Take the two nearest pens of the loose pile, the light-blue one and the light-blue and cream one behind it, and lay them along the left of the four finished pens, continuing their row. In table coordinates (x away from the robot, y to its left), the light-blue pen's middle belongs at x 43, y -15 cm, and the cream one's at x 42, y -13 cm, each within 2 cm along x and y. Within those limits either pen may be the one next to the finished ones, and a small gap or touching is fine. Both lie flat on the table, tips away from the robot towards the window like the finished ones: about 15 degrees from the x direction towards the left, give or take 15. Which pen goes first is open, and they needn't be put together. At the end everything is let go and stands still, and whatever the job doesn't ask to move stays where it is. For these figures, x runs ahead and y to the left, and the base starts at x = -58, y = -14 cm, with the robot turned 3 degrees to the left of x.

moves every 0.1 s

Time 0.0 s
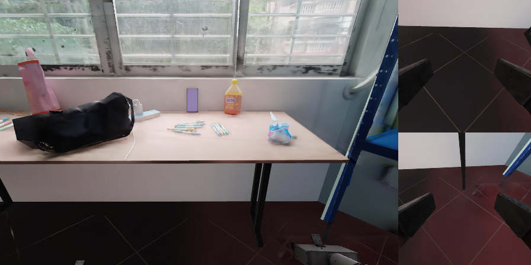C524 R599671371501567574600502497086e603631247 L397685358500567574600500501086e394634233 E500524

R502500500e501500500
R509501500500501500500e504500499
R518502499501503499500e510499496
R527503499502504499500e515499494
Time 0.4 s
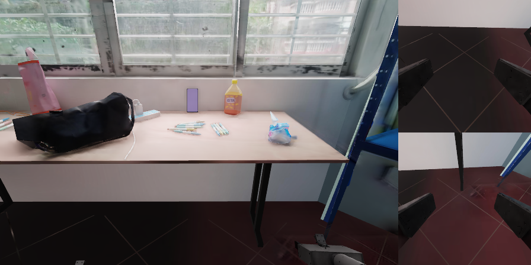C524 R605671371504565575600500495086e607631246 L397685358500567574600500501086e394634233 E500524

R537503498502504498500e520498492
R545502496503504497500e524496490
R551500495504505496500e528494488
R559498493504505496500e532491487
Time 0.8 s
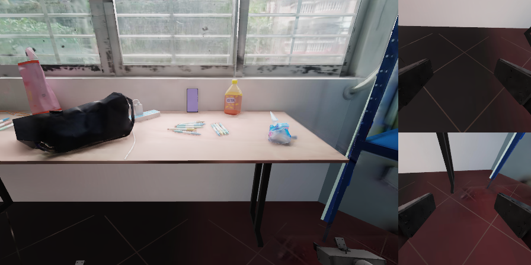C524 R624671370511561578599496489086e618629241 L397685358500567574600500501086e394634233 E500524

R564493492504504495500e536488485
R568489490504504495500e538484484
R571484488505504494500e540480482
R573479486506503494500e541475480
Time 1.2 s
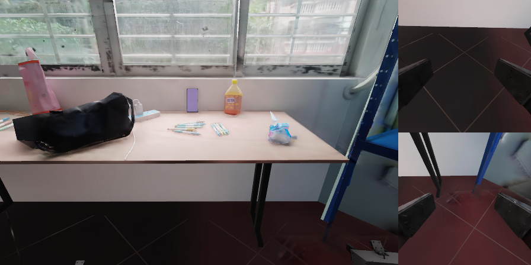C524 R653666365520554582598488484086e634621234 L397685358500567574600500501086e394634233 E500524

R572472485506502493500e542470479
R571465484506501493500e541464480
R567458484505499492500e540459481
R562451484505497493500e538453482
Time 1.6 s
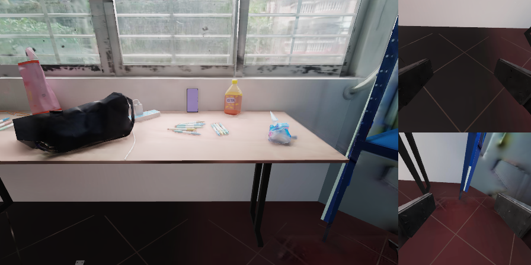C524 R681650358524544586596479484086e651605225 L397685358500567574600500501086e394634233 E500524

R556445485504496493500e535447483
R547441487503495493500e530443487
R539435489502493493500e526438489
R528432491501491493500e521435493
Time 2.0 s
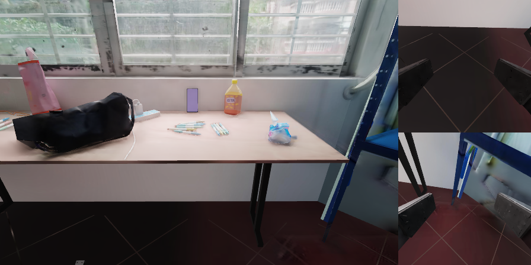C524 R699625353519539590595471492086e663579220 L397685358500567574600500501086e394634233 E500524

R517431494499489492500e515432497
R507432497498490495500e508431502
R497431499496488495500e502429506
R485434501494487496500e495430510
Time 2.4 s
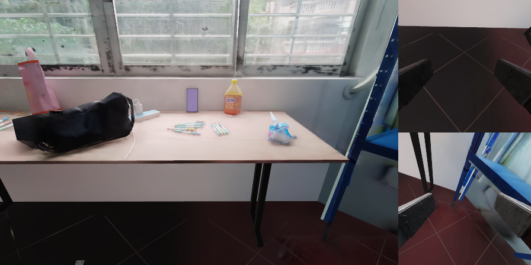C524 R699597351506543590592463511086e666550221 L397685358500567574600500501086e394634233 E500524

R475437503493487495500e489431514
R465445505490487495500e482434519
R458451505489488496500e476438522
R450457505487488496500e470442525
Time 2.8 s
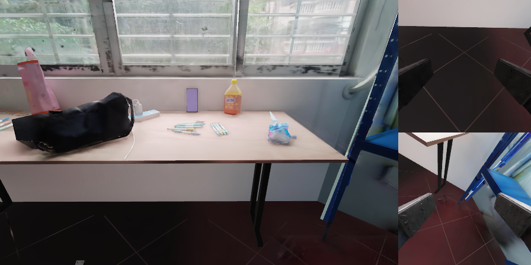C524 R683575353492557582586462535086e658522230 L397685358500567574600500501086e394634233 E500524

R445463503486489497500e465447527
R441470501485489496500e461452528
R439478500483490496500e458459530
R437484497482491496500e456465530
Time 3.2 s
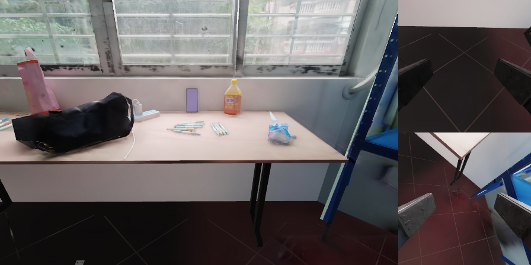C524 R658565352484576563577470556086e641503242 L397685358500567574600500501086e394634233 E500524

R436489494483492496500e454470528
R438494492483494495500e453476527
R441498490483495495500e453482526
R443501487483495495500e454487524
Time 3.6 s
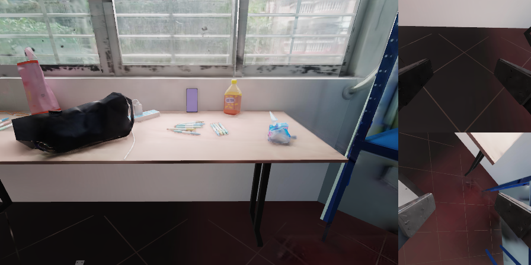C524 R632563347485591539570482569086e621493253 L397685358500567574600500501086e394634233 E500524

R446502485484496494500e455491522
R451504485485496494500e458494519
R455505484486497495500e461498517
R460506484487498495500e465500514
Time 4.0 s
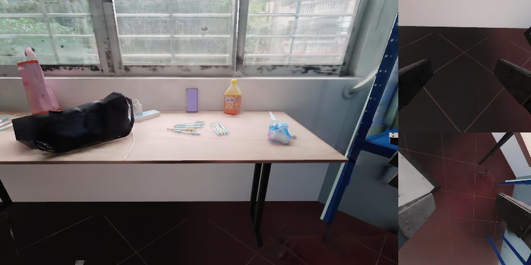C524 R612566340492598516565493576086e604491261 L397685358500567574600500501086e394634233 E500524

R465506485489498495500e469501511
R471505486491499495500e473501507
R476504488493499496500e478502505
R481503491495499497500e482502504
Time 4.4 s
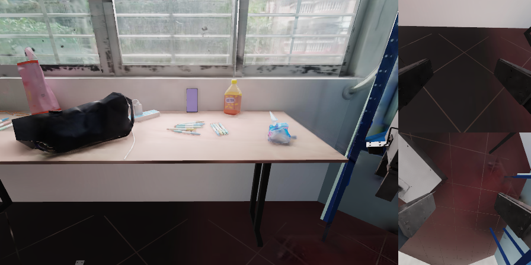C524 R601568334499600502564499577086e593492265 L397685358500567574600500501086e394634233 E500524

R486502494496500498500e488502503
R492501497e494501502
R497500500e498500500
R498499501
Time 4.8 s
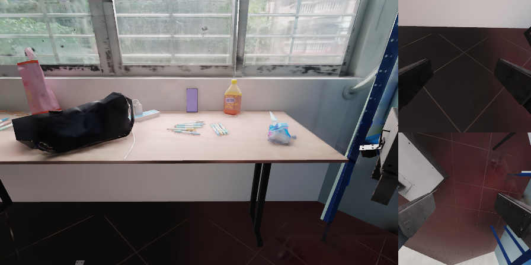C524 R598569332500600499564501577086e590492266 L397685358500567574600500501086e394634233 E500524

R498499501
R499498502
R499498502
R499499501
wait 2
E325538
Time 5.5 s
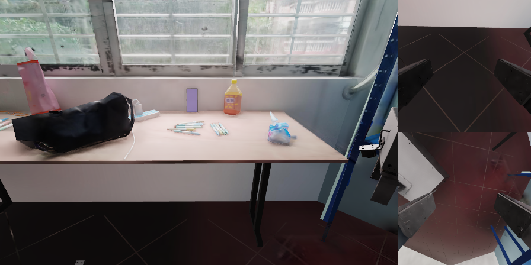C524 R598569332500600499564501577086e590492266 L397685358500567574600500501086e394634233 E496525

E325538
E369515
E439501
E487500
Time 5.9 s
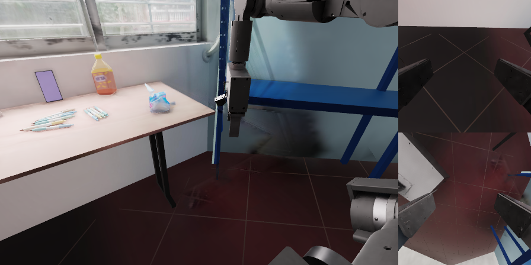C532 R524577366501600499508501600086e556500308 L345693273457567560582500558086e413642168 E465532

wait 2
B505501504
B510502508
B515503511
B518504512
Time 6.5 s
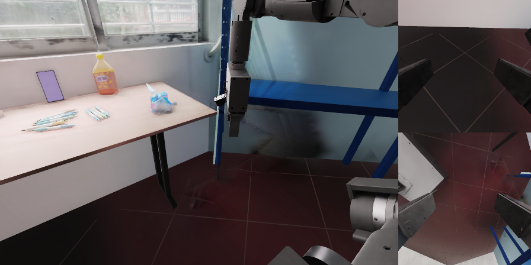C532 R524572373501600499507501600086e556495314 L346688277457567560581500559086e416637173 E465532

B519504513
B519504513
B519504513
B519504513
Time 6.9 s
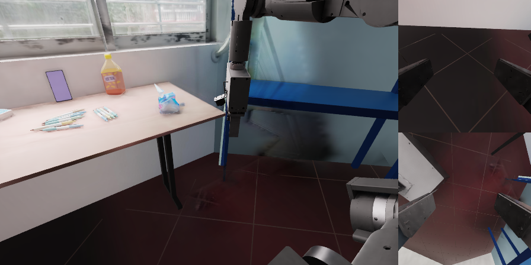C532 R523571371501600499508501600086e555495312 L344688277457567560582500558086e412637173 E465532

B519505513
B519505513
B519505513
B519504513
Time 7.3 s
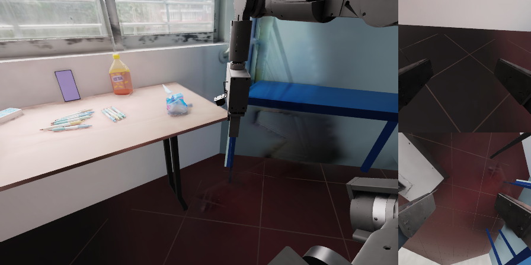C532 R523569372501600499507501600086e555492313 L344685276457567560581500559086e414634173 E465532

B519504513
B519504513
B519504513
B519505513
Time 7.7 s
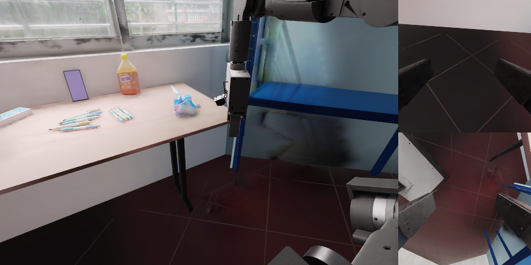C532 R522571372501600499507501600086e554494313 L344687276457567560581500559086e413636173 E465532

B519505513
B519505513
B519504513
B519504513
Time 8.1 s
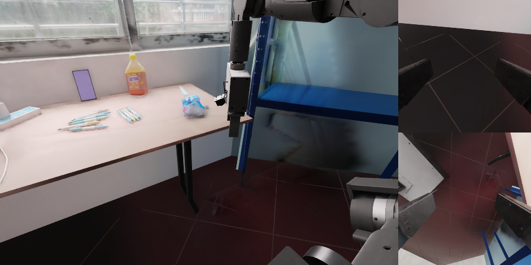C531 R520571374501600499508501600086e552494315 L341687279457567560581500558086e410636175 E465532

B519504513
B519504513
B519504513
B519504513
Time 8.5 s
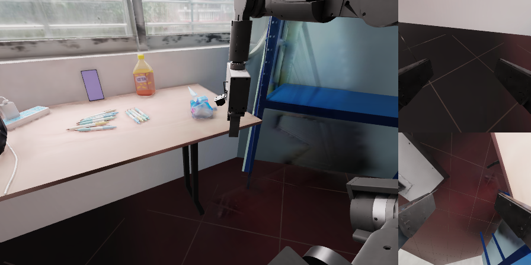C532 R524571370501600499508501600086e555494310 L344687276458567560582500558086e413636172 E465532

B519504513
B519505513
B519505513
B519505513
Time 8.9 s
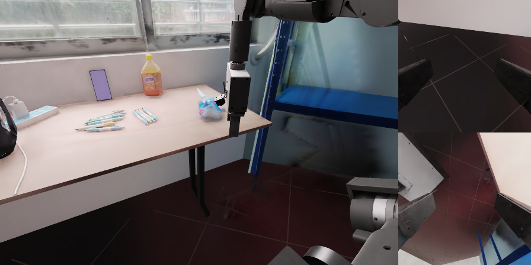C531 R523569371501600499507501600086e556492313 L345685275456567560581500559086e415634171 E465532

B519504513
B519504513
B519504513
B519504513
